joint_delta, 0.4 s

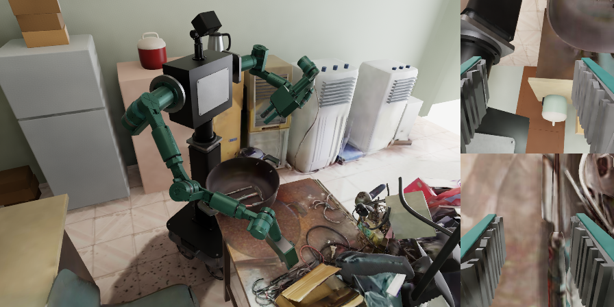R joints -46 64 67 -42 46 66 -57, 668 -334 45, 25 21 -94, 88 -45 14, 34. L joints 11 82 -47 -81 -107 105 -144, 308 84 397, -53 -44 -72, 72 -68 -12, 45. Torso joints 10. Base. Camera 870 -998 1015, -48 67 -56, 81 58 0

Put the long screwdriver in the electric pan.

R496494502533495472470501 L500500500500500500500501 B500500500
